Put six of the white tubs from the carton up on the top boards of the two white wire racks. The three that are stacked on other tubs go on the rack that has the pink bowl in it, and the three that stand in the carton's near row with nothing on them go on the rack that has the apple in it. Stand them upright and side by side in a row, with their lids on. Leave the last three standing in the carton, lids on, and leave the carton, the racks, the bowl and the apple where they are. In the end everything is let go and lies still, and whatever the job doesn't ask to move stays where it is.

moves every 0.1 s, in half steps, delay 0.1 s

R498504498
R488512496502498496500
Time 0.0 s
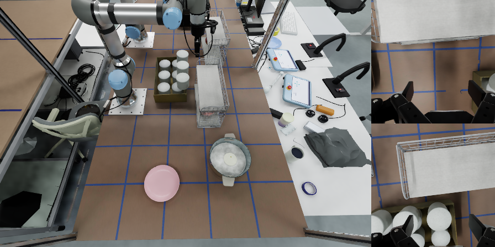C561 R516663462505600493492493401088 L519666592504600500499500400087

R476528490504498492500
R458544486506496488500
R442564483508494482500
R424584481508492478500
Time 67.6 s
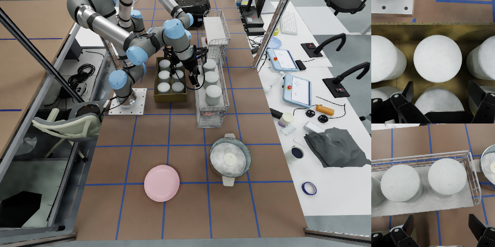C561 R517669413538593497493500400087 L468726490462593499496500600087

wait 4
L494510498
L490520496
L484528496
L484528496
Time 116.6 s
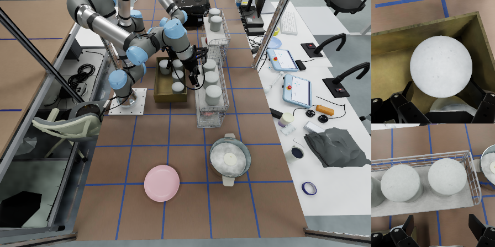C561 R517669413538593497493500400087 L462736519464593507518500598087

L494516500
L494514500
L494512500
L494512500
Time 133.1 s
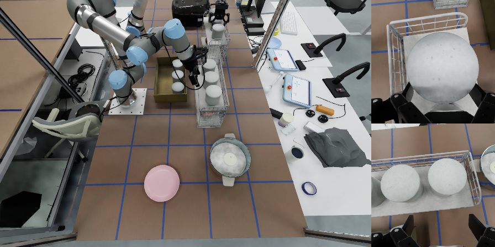C561 R517669413538593497493500400087 L560690567497593462400500506087

L502452516
L500450512
L500448512
L500448512
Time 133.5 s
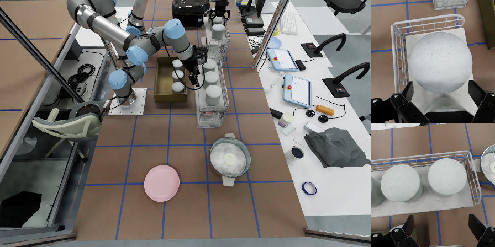C561 R517669413538593497493500400087 L561685569497593462400500506087

L500456508
L500456508
L500456508
L500452510
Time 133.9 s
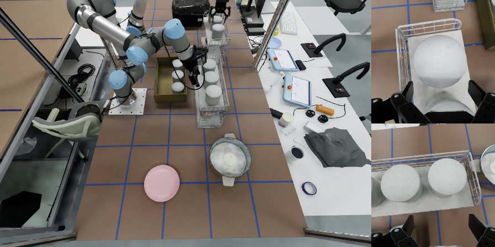C561 R517669413538593497493500400087 L561680570497593462400500506087

L500450510
L500448510
L500448510
L500446510
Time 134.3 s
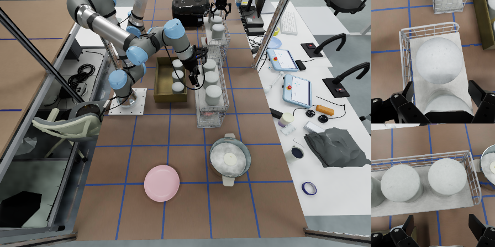C561 R517669413538593497493500400087 L561674571497593462400500506087

L500458508
L500468506
L500480504
L500488502
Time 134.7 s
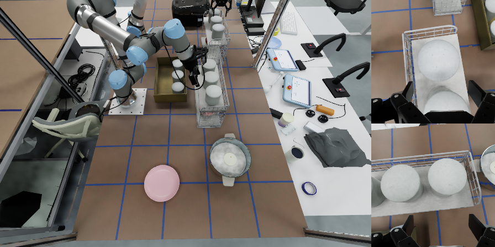C561 R517669413538593497493500400087 L561670572497593462400500506087

L500492502
L500494502
L500496502
hold
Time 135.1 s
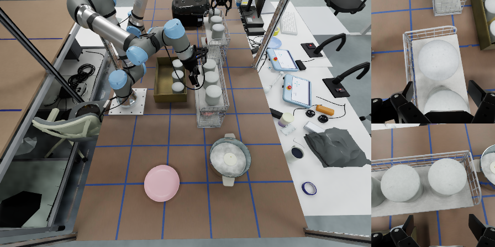C561 R517669413538593497493500400087 L561669572497593462400500506087

hold
hold
hold
hold
